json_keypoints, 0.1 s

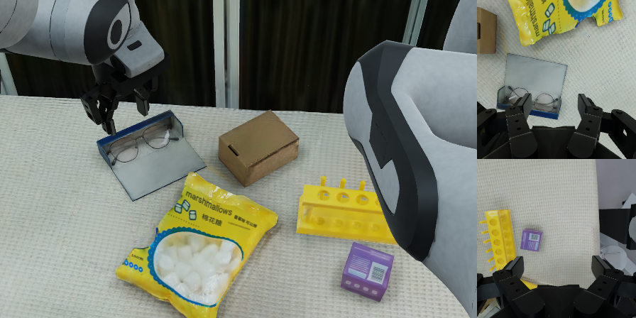R 337 -258 322, 0 0 -100, -100 2 0, 85. L 561 210 182, 0 0 -100, -80 59 0, 58. Camera -177 -109 973, 65 11 -75, 17 -98 0
{"right": {"points": [336.7, -258.3, 441.7, 389.2, -259.5, 321.7, 284.3, -257.1, 321.7]}, "left": {"points": [561.1, 210.3, 301.5, 529.6, 233.6, 181.6, 592.4, 187.2, 181.5]}}

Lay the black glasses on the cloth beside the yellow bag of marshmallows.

{"left": {"points": [590.5, 207.3, 280.7, 561.1, 231.9, 160.5, 620.0, 180.7, 160.9]}}
